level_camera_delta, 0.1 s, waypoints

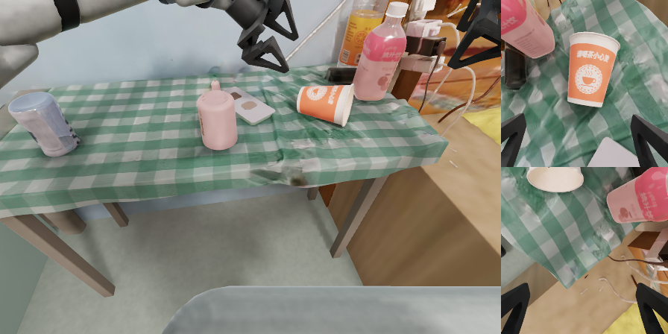R 331 145 410, -14 90 41, 45 -31 84, 89. L 73 192 501, 73 68 3, -27 33 -90, 88. Base. Camera 345, 0 72 69, 100 0 0

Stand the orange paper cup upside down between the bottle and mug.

R500500499500501500500 L510505500500500500502 B500500500
